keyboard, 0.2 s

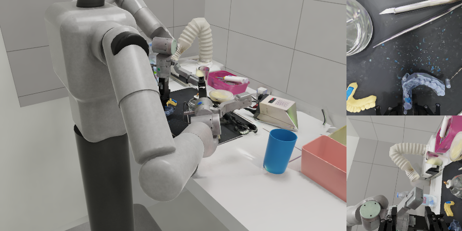R 104 444 1032, 5 -4 100, 17 98 3, 45. L -38 598 1181, -1 100 0, -35 -1 -94, 15. Camera 638, 0 48 88, 100 0 0

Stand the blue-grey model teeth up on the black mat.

L> d4 f4 s1 j1 x15
